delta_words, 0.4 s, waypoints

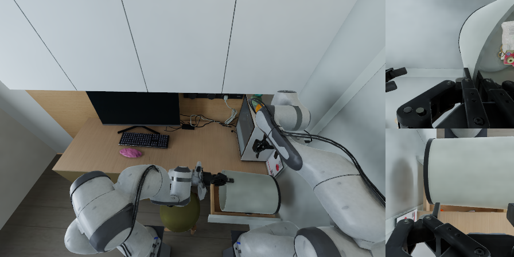R 361 690 399, -1 95 -32, -100 0 5, 87. L 199 829 336, 100 7 -7, -7 100 -1, 9. Camera 1111, -1 75 66, 100 2 0

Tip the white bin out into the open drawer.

R left 1 tipaway 0 L right 10 down 50 away 10 tipnear 1 ccw 1 tipright 23 close 8
